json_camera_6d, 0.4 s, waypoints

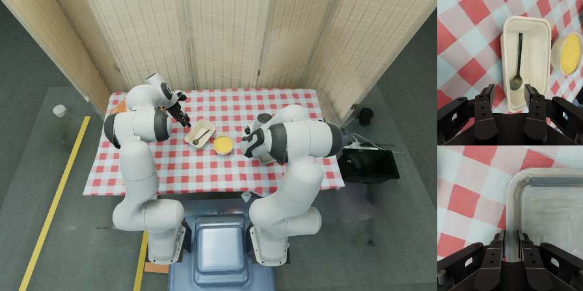R 211 33 1360, 1 48 88, 92 -35 18, 15. L -187 -121 1375, 45 67 58, 67 17 -72, 42. Camera 1246, -1 -48 -88
{"right": {"position": [0.211, 0.033, 1.360], "rotation": [-0.390, -0.807, 0.443, 0.921, -0.349, 0.175], "gripper": 0.015}, "left": {"position": [-0.187, -0.121, 1.375], "rotation": [0.586, -0.717, 0.377, 0.674, 0.173, -0.718], "gripper": 0.042}}

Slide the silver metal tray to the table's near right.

{"right": {"position": [0.232, 0.089, 1.323], "rotation": [-0.378, -0.797, 0.471, 0.926, -0.337, 0.173], "gripper": 0.000}, "left": {"position": [-0.177, -0.128, 1.378], "rotation": [0.558, -0.732, 0.390, 0.672, 0.122, -0.730], "gripper": 0.042}}
